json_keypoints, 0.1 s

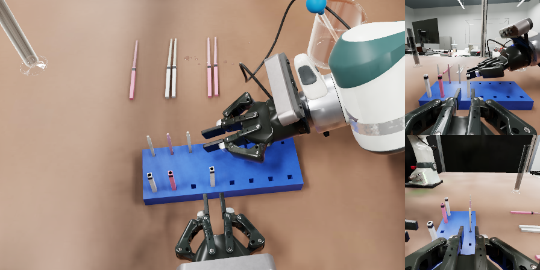R 389 32 65, -13 92 -37, 99 14 0, 23. L 268 22 70, 98 14 -16, 14 -99 -1, 22. Camera 6 0 706, 52 6 -85, 5 -100 -5
{"right": {"points": [404.2, -78.9, 109.2, 367.5, 28.6, 65.2, 409.7, 34.5, 65.0]}, "left": {"points": [150.9, 5.7, 88.6, 271.1, 1.7, 69.4, 265.2, 43.3, 69.7]}}

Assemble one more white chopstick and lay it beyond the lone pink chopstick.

{"right": {"points": [404.4, -78.7, 109.2, 367.9, 28.9, 65.3, 409.5, 34.7, 65.1]}, "left": {"points": [151.1, 4.6, 84.5, 271.4, 0.0, 65.6, 265.7, 41.5, 65.7]}}
